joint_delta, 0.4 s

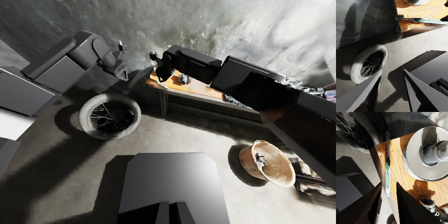R joints -64 10 72 -71 -60 -5 70, 653 53 51, 26 29 -92, 79 -62 3, 31. L joints 55 -45 -52 93 65 5 -88, 608 252 104, 20 -13 -97, -54 -84 0, 48. Torso joints 220. Base. Camera 216 24 424, 50 0 -86, -1 -100 0

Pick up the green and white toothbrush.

R499500518502491499490501 L500500500500500500500501 B500500500
